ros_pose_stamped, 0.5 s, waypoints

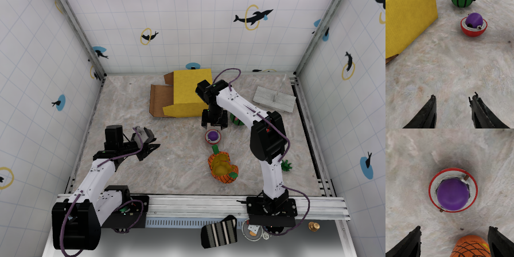R 318 -73 120, -3 -1 -100, -7 -100 1, 62. L 233 181 131, 46 -73 -50, -84 -54 1, 32. Camera -165 -14 946, 50 4 -87, 2 -100 -3
right_pose: {position: {x: 0.3184, y: -0.0734, z: 0.1205}, orientation: {x: 0.999, y: -0.033, z: -0.014, w: 0.004}}
right_gripper: {position: 0.0624}
left_pose: {position: {x: 0.2333, y: 0.1806, z: 0.1312}, orientation: {x: 0.760, y: -0.414, z: 0.438, w: 0.245}}
left_gripper: {position: 0.0321}

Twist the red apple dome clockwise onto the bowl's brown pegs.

right_pose: {position: {x: 0.3275, y: -0.1098, z: 0.1419}, orientation: {x: 0.997, y: -0.077, z: -0.011, w: 0.001}}
right_gripper: {position: 0.0632}
left_pose: {position: {x: 0.2331, y: 0.1803, z: 0.1315}, orientation: {x: 0.759, y: -0.414, z: 0.438, w: 0.246}}
left_gripper: {position: 0.0319}
